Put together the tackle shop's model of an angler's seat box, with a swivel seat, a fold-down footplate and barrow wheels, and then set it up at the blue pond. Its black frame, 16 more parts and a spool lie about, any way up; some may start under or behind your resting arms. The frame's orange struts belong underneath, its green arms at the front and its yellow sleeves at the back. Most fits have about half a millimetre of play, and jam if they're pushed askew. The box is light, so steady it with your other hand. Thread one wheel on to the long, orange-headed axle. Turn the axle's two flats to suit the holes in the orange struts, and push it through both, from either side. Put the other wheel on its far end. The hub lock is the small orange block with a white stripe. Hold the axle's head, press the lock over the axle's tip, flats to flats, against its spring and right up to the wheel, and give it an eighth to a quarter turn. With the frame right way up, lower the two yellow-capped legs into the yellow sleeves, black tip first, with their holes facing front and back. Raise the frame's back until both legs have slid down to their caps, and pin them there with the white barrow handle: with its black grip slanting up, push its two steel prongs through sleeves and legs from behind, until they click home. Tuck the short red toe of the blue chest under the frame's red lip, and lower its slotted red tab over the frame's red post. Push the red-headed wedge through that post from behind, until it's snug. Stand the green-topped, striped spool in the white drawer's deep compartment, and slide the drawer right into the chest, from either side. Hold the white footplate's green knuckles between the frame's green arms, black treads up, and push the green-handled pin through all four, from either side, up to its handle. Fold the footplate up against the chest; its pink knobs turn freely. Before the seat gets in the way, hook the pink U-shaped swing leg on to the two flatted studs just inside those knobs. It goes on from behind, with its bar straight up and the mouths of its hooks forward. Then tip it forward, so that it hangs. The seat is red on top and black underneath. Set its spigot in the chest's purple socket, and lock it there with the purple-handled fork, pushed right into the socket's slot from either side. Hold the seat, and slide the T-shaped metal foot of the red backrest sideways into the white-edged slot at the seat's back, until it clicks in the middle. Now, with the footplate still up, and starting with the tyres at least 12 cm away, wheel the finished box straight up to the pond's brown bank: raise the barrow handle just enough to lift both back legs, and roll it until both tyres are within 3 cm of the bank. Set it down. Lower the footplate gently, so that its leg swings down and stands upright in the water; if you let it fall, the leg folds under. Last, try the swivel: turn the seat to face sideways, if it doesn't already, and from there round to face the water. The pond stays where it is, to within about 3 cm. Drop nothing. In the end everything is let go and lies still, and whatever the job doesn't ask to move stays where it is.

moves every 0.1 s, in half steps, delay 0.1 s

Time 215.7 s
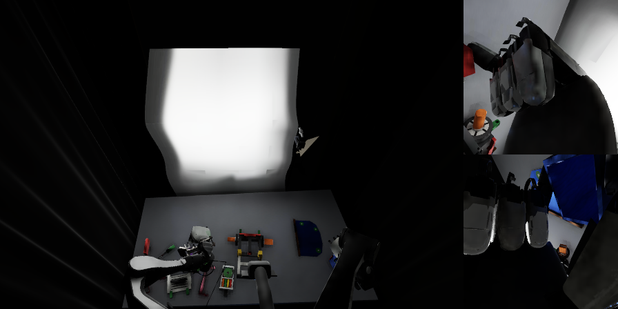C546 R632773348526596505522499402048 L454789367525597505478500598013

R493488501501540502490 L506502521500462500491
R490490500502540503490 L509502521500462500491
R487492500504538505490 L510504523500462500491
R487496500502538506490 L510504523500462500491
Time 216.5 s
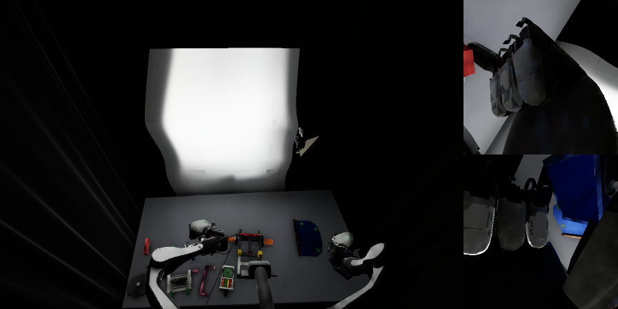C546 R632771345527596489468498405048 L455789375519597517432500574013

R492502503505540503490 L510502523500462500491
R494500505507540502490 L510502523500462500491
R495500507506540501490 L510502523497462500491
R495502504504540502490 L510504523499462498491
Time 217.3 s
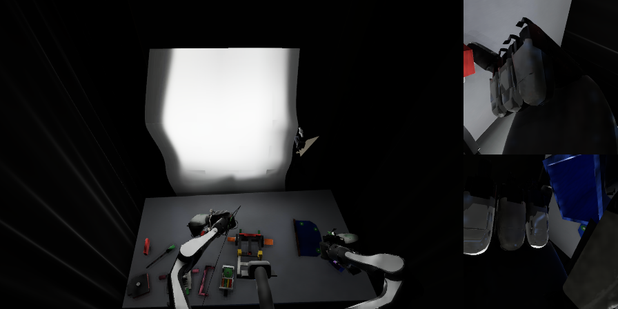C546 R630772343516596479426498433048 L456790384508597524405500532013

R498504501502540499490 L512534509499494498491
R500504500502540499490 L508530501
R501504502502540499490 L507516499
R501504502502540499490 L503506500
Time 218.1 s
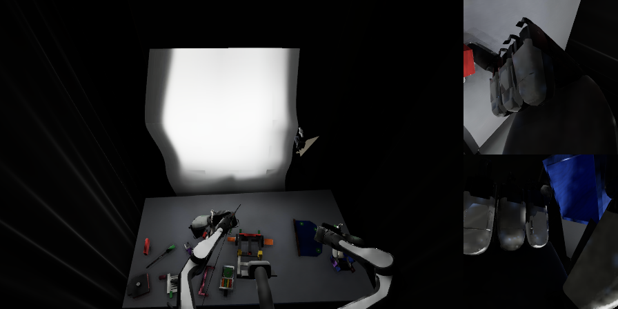C546 R630774342505597475404499473048 L457797385507597524403501525013

R503512498
R503512500
R504514499
R503514500
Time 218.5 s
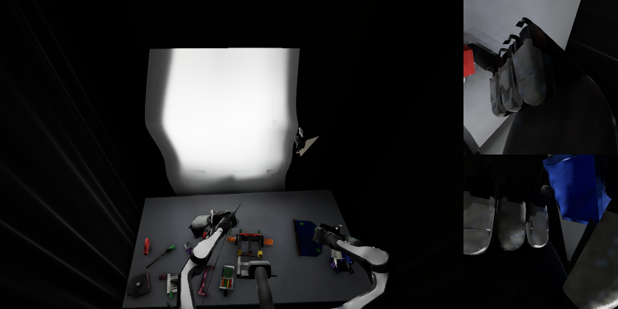C546 R629777342505597475403499476048 L457797385507597524403501525013

R503508500
hold
hold
R504498499
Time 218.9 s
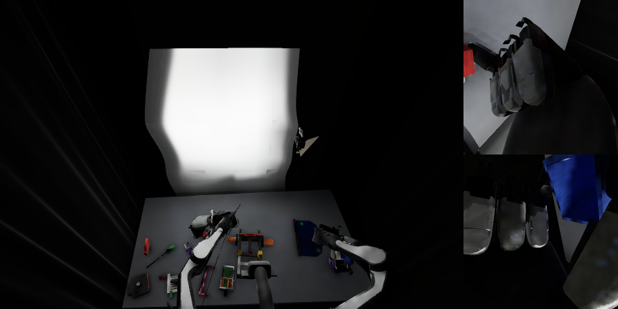C546 R629779342505597474403499476048 L457797385507597524403501525013

hold
hold
hold
R501498502500500500520 L500500500500500500518
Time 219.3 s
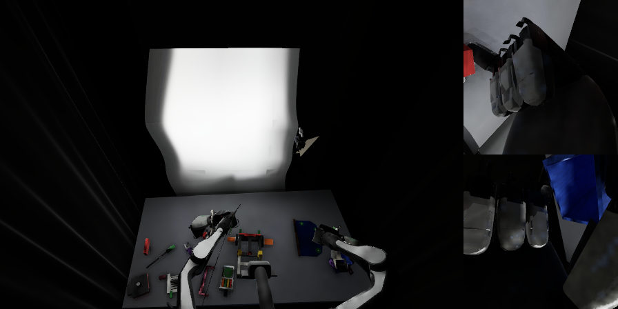C546 R629779342505597475403499476048 L457797385507597524403501525013

R500500500500500500520 L500500500500500500518
R500500500500500500516 L500500500500500500514
R500500500500500500510 L500500500500500500508
R498502501501500502507 L500500500500500500506
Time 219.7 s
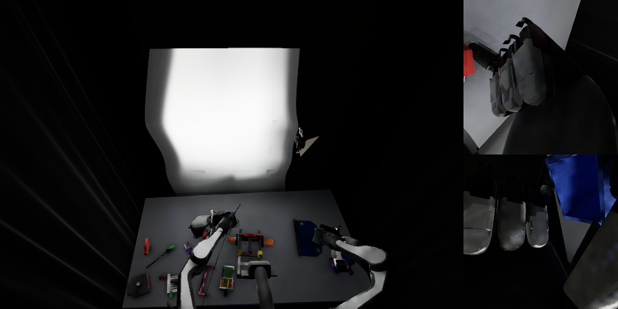C546 R630778341505597475403499477055 L457797385507597524403501525018

R498502501501500502505 L500500500500500500506
R498500501500500500505 L500500500500500500505
L500500500500500500505
L500500500500500500505
L500500500500500500505
L500500500500500500505
L500500500500500500505
hold
R487472500498492501500 L499472511502506499500
R476442499497486500500 L495442522502514499500
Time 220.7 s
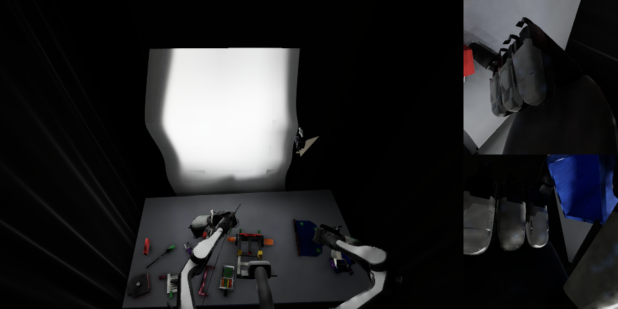C546 R630777342506597475403500476057 L458796385507597524403501526020

R476446499499476498500 L495442522506526498500
R480464498502468499500 L490456516508532497500
R481480495499464498500 L488472501506536498500
R477486493496462498500 L492472499509536498500
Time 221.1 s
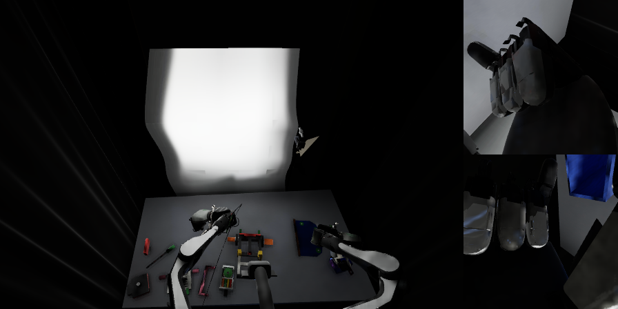C546 R627769342513596476408502460057 L459787389514596525410502544020

R474494493496462498500 L493468498511538501515
R471500495496462498500 L495466497511536501515
R469502494496462498496 L496464495514536502523
R469502494496460498500 L495464491514536502520
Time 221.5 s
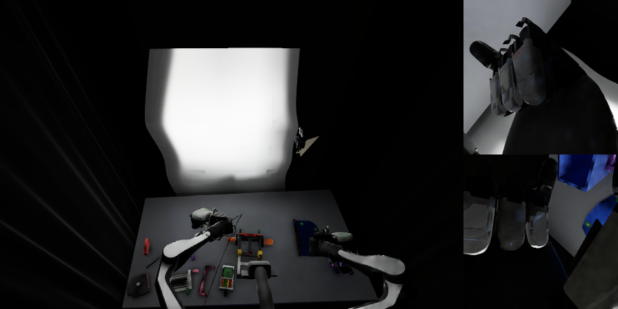C546 R622767343521595479422503438057 L459781389520594527424498565029

R471502492496460498500 L496462488514536504526
R471502492495462497500 L497458487517534505521
R473504491495462497495 L499456486518534506526
R472506494496462498495 L499454483518534506521
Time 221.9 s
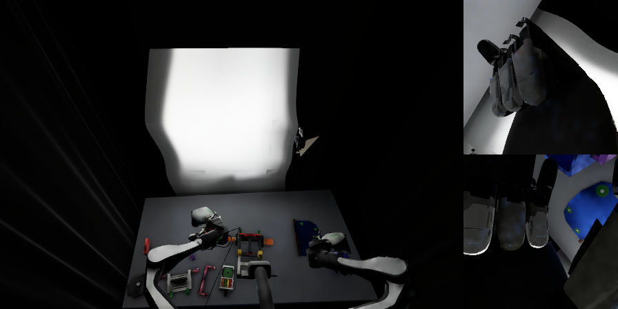C546 R617767343529594484441504419057 L459774387525592531442488581050

R475510491495462497500 L501456479519532508515
R477512490495462497500 L503456475519532511510
R479518489495462497500 L508460468517534512507
R481522489495462497500 L511462463516534510506
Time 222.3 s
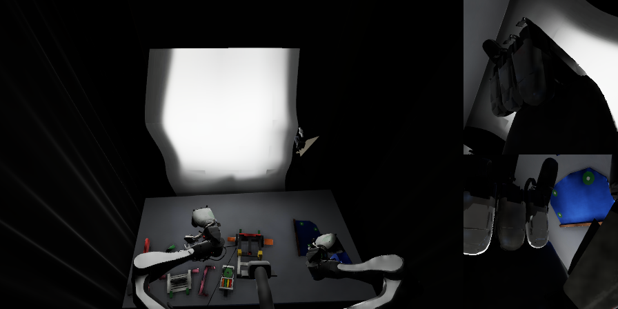C546 R612769344535593491464505407054 L461765383527589537463474589063

R489526489493462495500 L514468456514534512505
R493528488492462493500 L516474452514532514505
R499528488492462493500 L521482445512534516505
R503530490493464495500 L524486443512534516505
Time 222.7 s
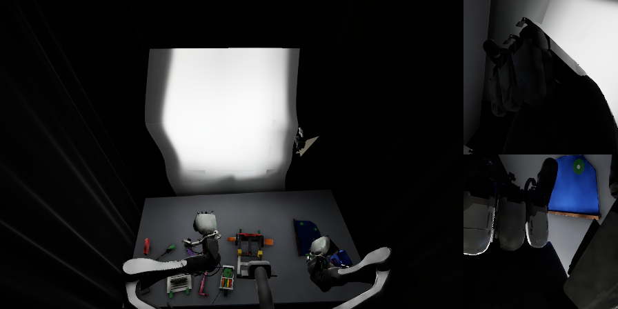C546 R610773344539592500490505401054 L464759375528588539486463592064

R505528491494464492500 L525492442510534515500
R505530491494464492500 L524496440508534517500
R519538495495472494500 L526498439507536515500
R534544498496480495500 L527498438507536515500
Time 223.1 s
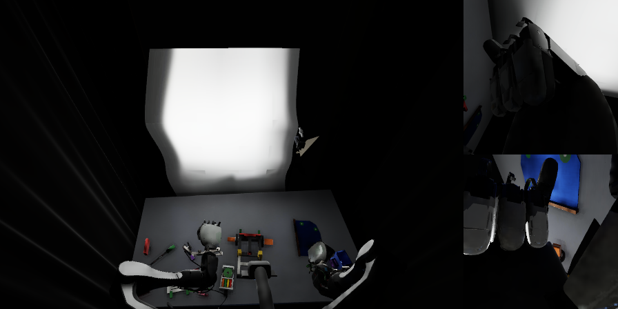C546 R609778343540591508516502401054 L469758365527588539512457589064

R527530499498490497500 L526496439505536516500
R513514497 L527498438504536515500
R502504499 L527498438504536515500
L526498439504536515500
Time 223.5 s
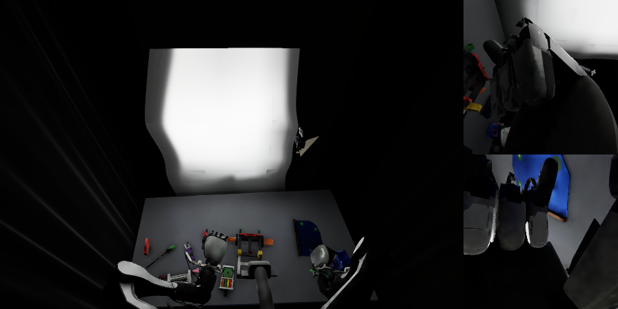C546 R613783343541591509522500402054 L474758353527590535538456581065

L527498440503536513500
L525500442501536514500
L523504446500536516500
L523506449500536516500
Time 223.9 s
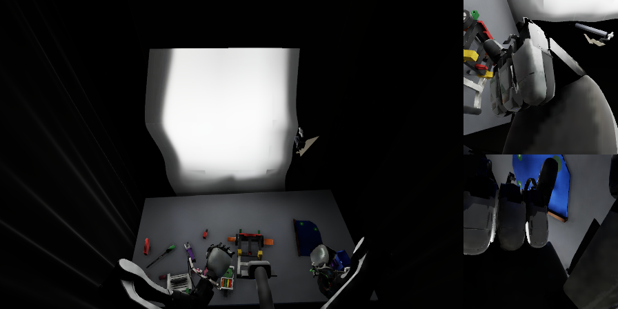C546 R613783343541591509522500402054 L479758342526592530561460568065

L520512451500536516500
L520516454500536516500
L519524457500536516500
L519530460500536516500
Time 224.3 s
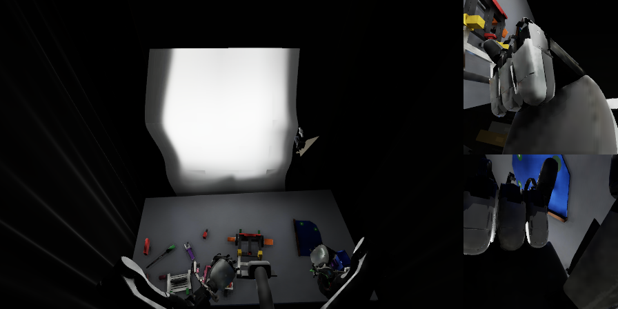C546 R613783343541591509522500402054 L484761332523594524580467551065

L516536465501536517500
L510540471501534517500
L510544477504534518500
L508546481505534519500
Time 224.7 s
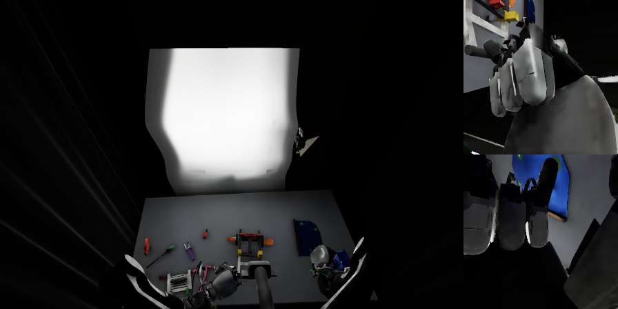C546 R613783343541591509522500402054 L487767326517596521593477530065

L508546484505534519500
L507544487506534518500
L506544488508534519500
L507542489508530517500
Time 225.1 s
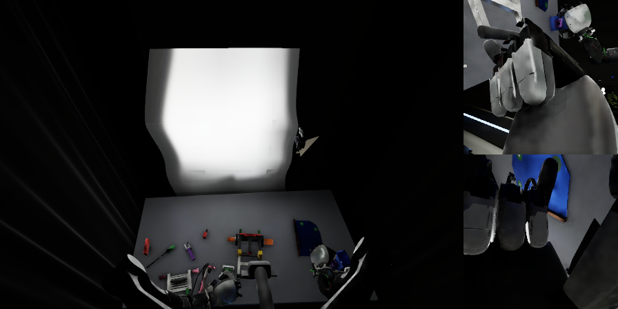C546 R613783343541591509522500402054 L488776324509597522599489507065

L505528493504520512500
L506522501502512506500
L505520506502508503500
L505520506502506503500
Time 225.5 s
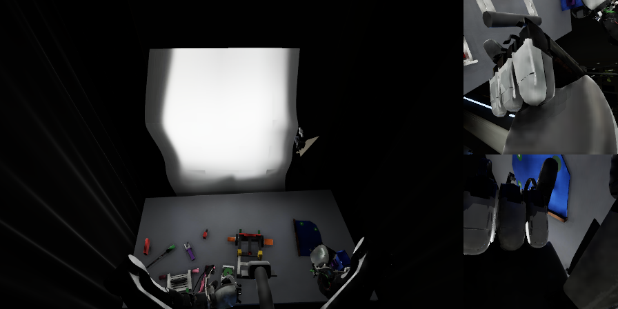C546 R613783343541591509522500402054 L488781323505597525600497494065

L504518505
L505516503501504502500
L502516503
L502516503500504503500
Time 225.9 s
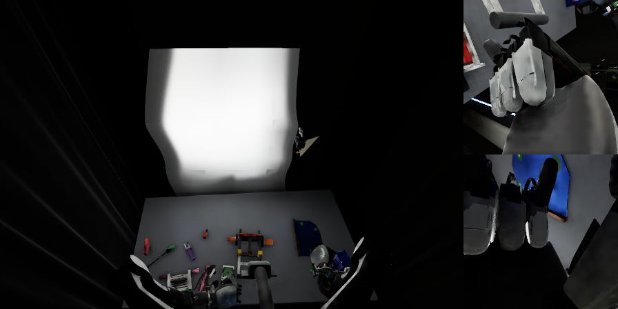C546 R613783343541591509522500402054 L489785324504596526600499491065

L502512503
L504506502
hold
hold
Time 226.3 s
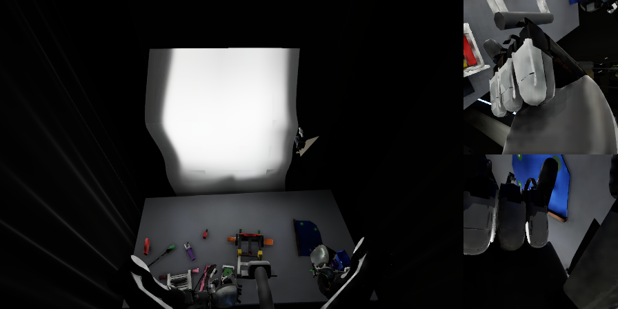C546 R613783343541591509522500402054 L489787325503596526599500490065

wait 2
R510508503 L501510507
R515514503 L503516513
R520516502 L502518516
R515514503 L503514513
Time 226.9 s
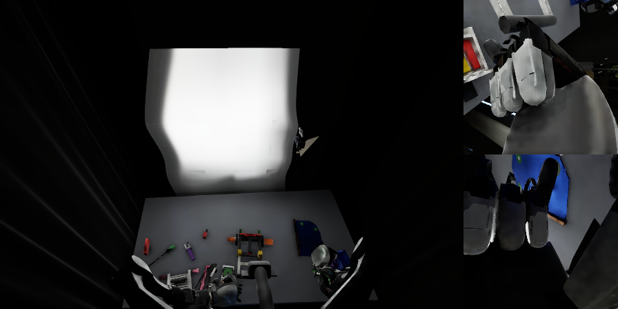C546 R614784344540591509522500402054 L489788326503597526599500490065

R512512503 L502512509
R512510503 L502512509
R512510503 L502512509
R512510503 L503512510
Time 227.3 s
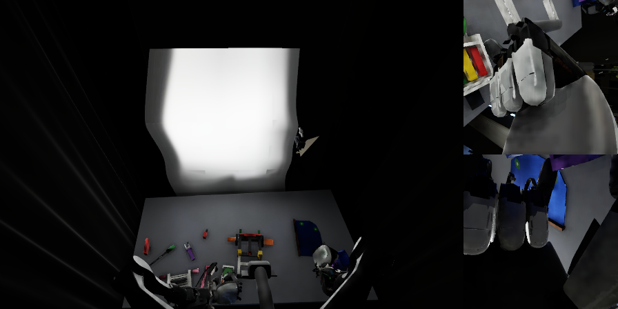C546 R617786344541591509522500402054 L489791329503597526599500490065

R508508501 L503508508
R504506499 L502504503
hold
hold
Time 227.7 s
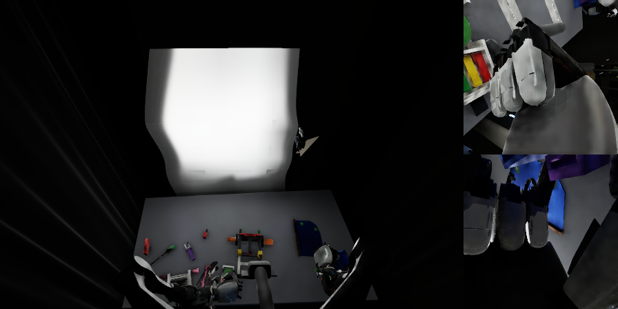C546 R619787345541591509522500402054 L490792330503597526599500490065

hold
hold
R500500500500500500460 L500500500500502500460
R500500500500500500460 L500500500500502500460
R500500500500500500460 L498500501500500500460
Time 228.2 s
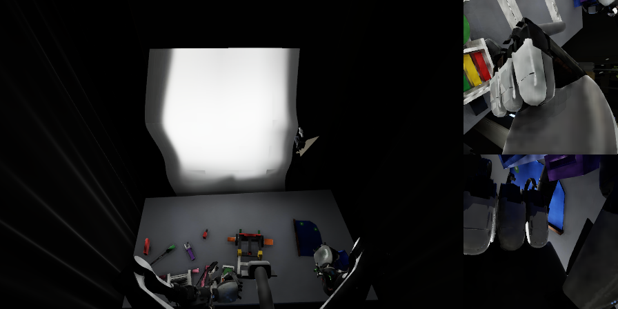C546 R619788344541591509522500402038 L490792330503597526599500489056

R500500500500500500471 L498500501500500500460
R500500500500500500471 L500500500500500500460
R500500500500500500471 L500500500500500500460
hold
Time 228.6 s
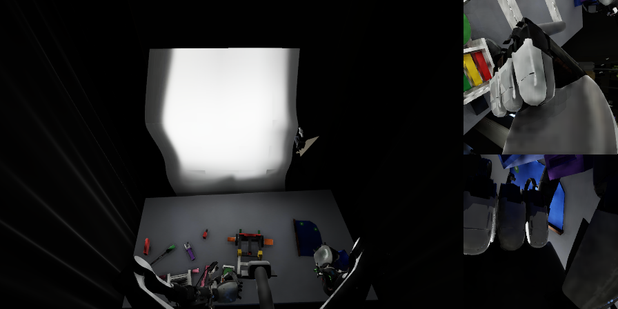C546 R619788344541591509522500402034 L490792330503597526599500489055

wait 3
R488464501502506503490 L479470493500496500490
R477428503503514508490 L459440484500494500490
R466426512507516512490 L445444511503492500490
R462442523511516514490 L442466543503490500490
R461462521508516517490 L440480560504490502490
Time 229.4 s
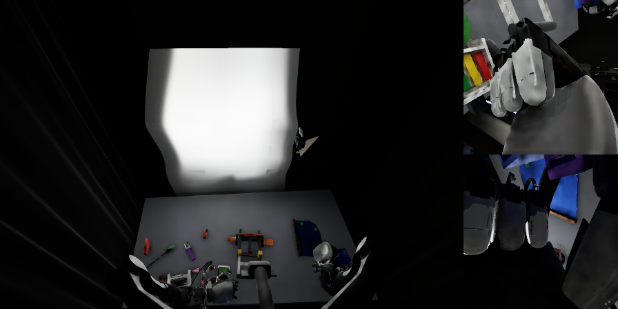C546 R614779345536593507513503401034 L483786329503597523600499493055

R472478512504510512490 L461486544506496501490
R472480512506510513490 L464486541506496501490
R467478513507514515490 L455486546503494500490
R457476516508514519490 L448482554504492499490
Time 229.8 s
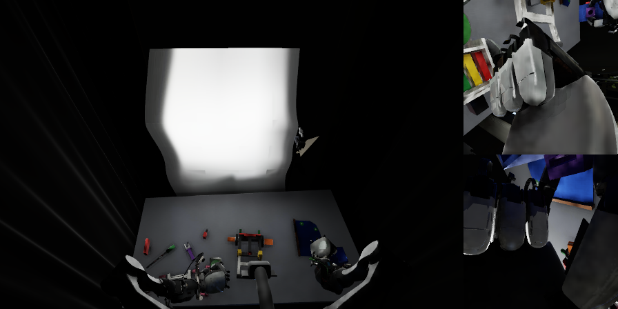C546 R608776347527596507503506400034 L474784337501597524600500498055

R470482514506508513490 L461486544506494501490
R472482512506508513490 L463486540504494499490
R469480512504510518490 L458486543502494499490
R458476515505512522490 L448484554503494500490
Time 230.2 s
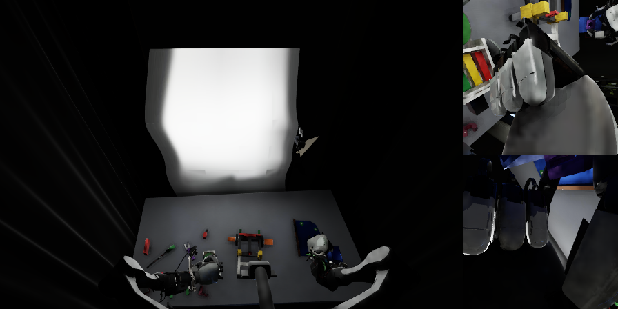C546 R602773349517598508495509400034 L466782345500597524600499503055

R472480512506508513490 L459488542504494502490
R472480512507508515490 L461490541504494499490
R464480513505508519490 L458492543500494497490
R458478515504510525490 L450492552502494499490
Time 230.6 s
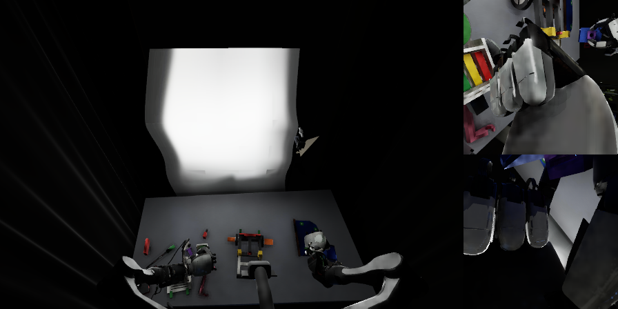C546 R596771351505599509488510401034 L458781353499597524600499508055

R460476517504510525490 L445494559504492502490
R460476517504510525490 L446496558503492500490
R460474517503508523490 L447498555503492500490
R473482511504504515490 L469498535
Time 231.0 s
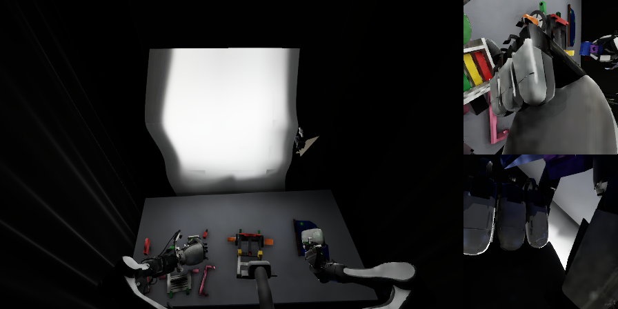C546 R588767353489599511479508403034 L446780364496597524599500514055

R473482511504504515490 L467502536502496499490
R469482512502506519490 L459506542500494497490
R461478518503508526490 L448508554502492499490
R476484514502504516490 L466504537503494500490
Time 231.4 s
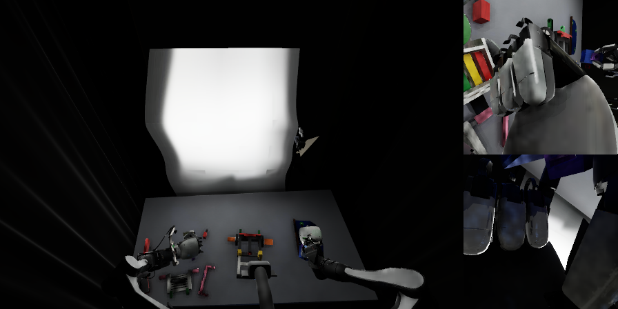C546 R583765355480597512475507403034 L441781370497597523599499517055

R474484513501504514490 L464504536503494500490
R464484513501504520490 L459508542500494500490
R452480517501504527490 L447510552501492502490
R470486514501502517490 L464506536
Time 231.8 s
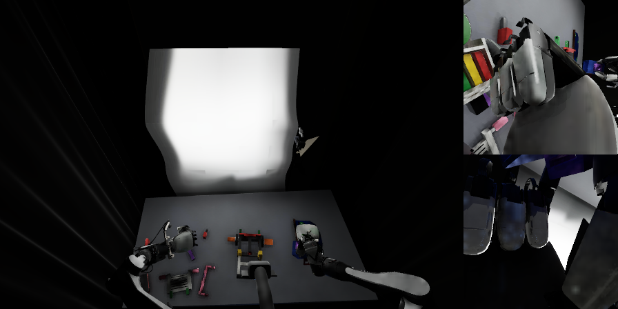C546 R574762357465593512472502404034 L431783379495597523597500523055

R470488514498502517490 L467504536502496499490
R463488514496502521490 L459508542500494497490
R451484518498502527490 L445510556503492500490
R466488514501500517490 L467508536
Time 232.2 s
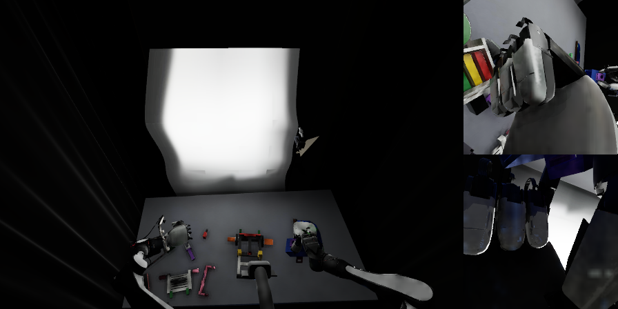C546 R568760359453588511470496405034 L422784387494597522596500527055

R461488515498498520490 L469510535503496500490
R448488518494498525490 L459512542500494500490
R449486520496498524490 L456510545501492502490
R438488521493496526490 L472520532
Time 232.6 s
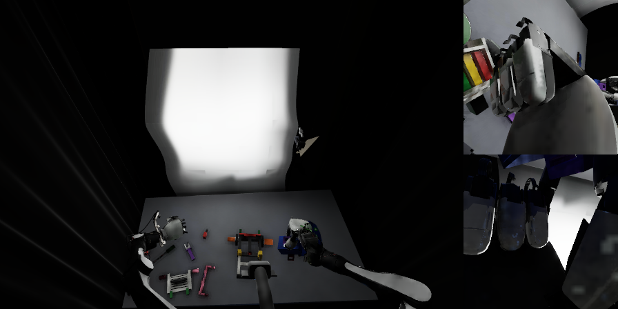C546 R560758361441581509471489405034 L414786394492597522595500532055

R431488522491496530490 L486530521503498498490
R442490520494496525490 L493528513
R439490520491496525490 L501526504
R432490521488496527490 L507526499
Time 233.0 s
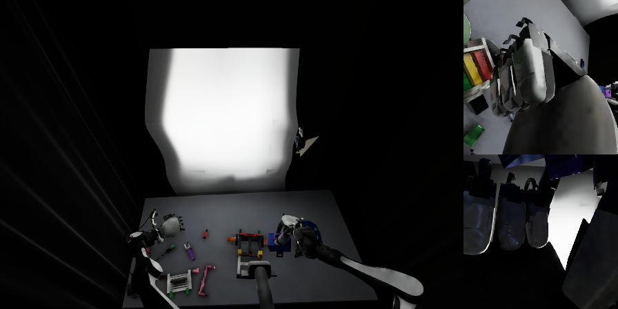C546 R549757364429570503475479405034 L410790398492597523594500534055

R441490522490496523490 L504518499
R435490521490494523490 L501508502
R429490523488494527490
R436490522491494525490
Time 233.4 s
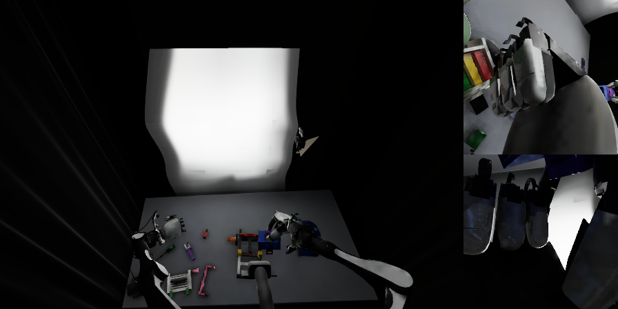C546 R539756368419558496481467407034 L411793399492597523594499534055

R436490520492494522490
R440490517491496520490
R447490517492496519490
R459492512496496514490
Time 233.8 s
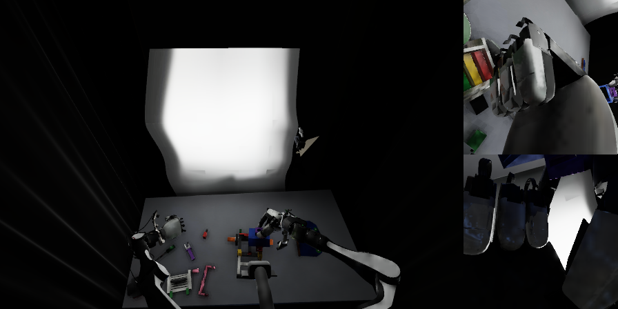C546 R528755371412546490489459410034 L411793399492597523594499534055

R467496510496498511490
R471500508495498509490
R475502507495498507490
R478502505497498505490
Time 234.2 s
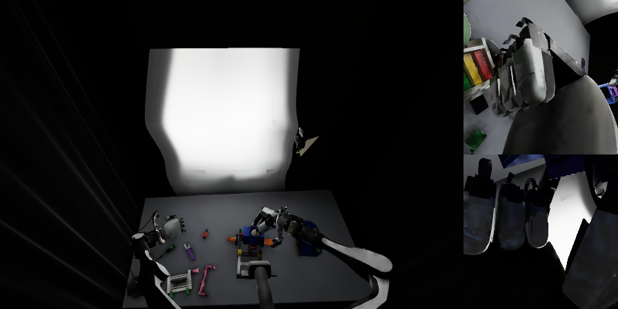C546 R522754373409540488492455411034 L411793399492597523594499534055

R482502504497498505490
R488504501
R494508502
R496512501
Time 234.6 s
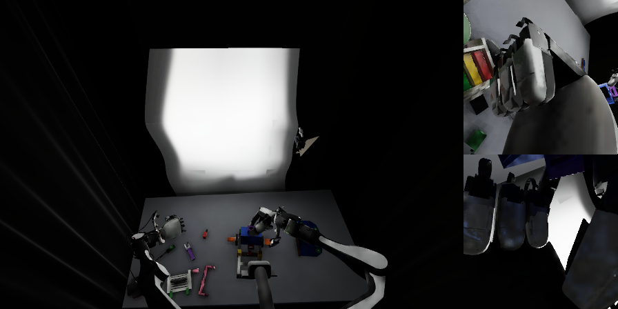C546 R520756373408537486494453412034 L411793399492597523594499534055

R496508501
R494502499
R497498500
R497496500
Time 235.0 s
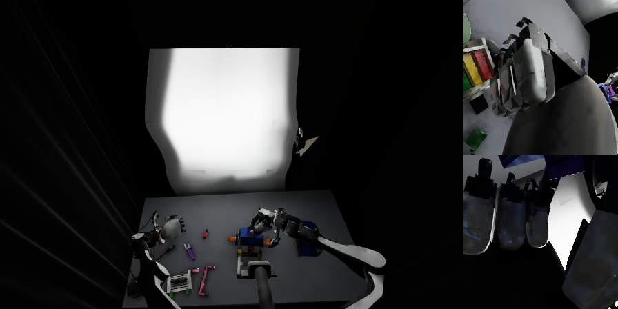C546 R520758373408538486494453412034 L411793399492597523594499534055

hold
R498496501
hold
hold
hold
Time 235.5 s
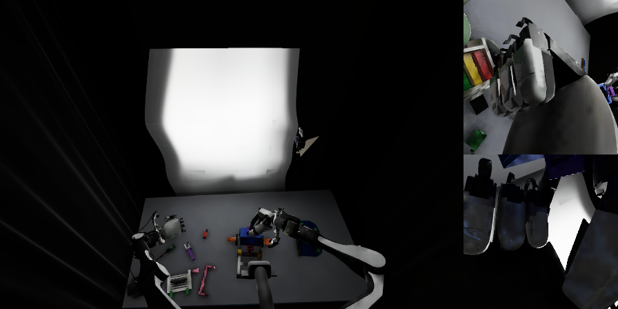C546 R520757373408537486495453412034 L411793399492597523594499534055

hold
L500500500500500500518
L500500500500500500518
L500500500500500500515
L500500500498500501509
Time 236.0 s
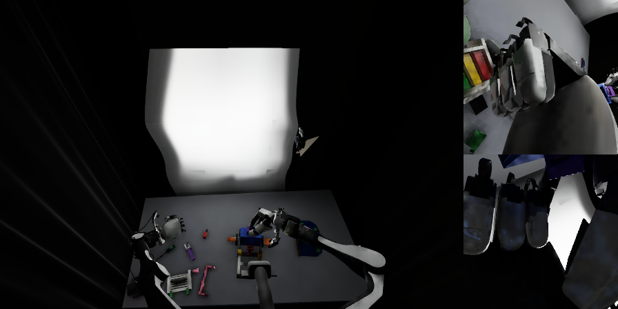C546 R519757373408537486495453412034 L411792399493597524594499534059

L500500500498500501506
L499500498501500502505
L500500500501500502505
L500500500500500500505
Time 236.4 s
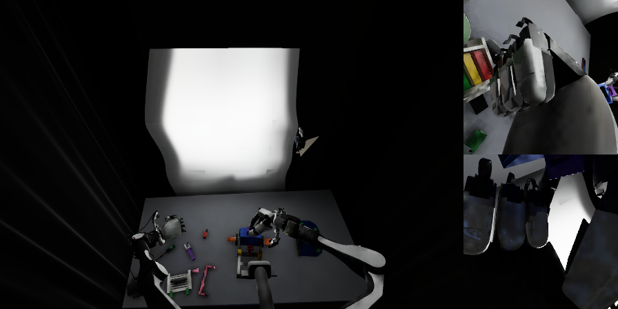C546 R519757373408537486495453412034 L411793398492597524594500533062

L498500501500500500505
hold
hold
L503504498
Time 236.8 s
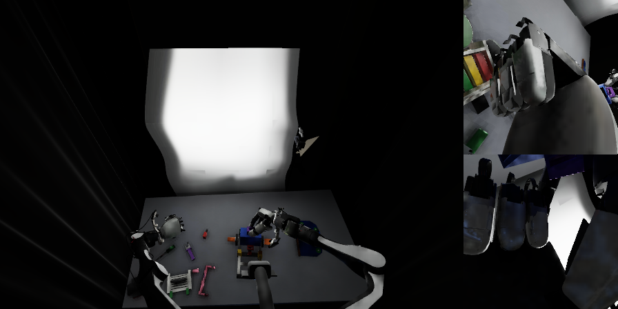C546 R519757373408537486495453412034 L410792399492597524594500534062

hold
hold
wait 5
L503470498499498498500
L505460493
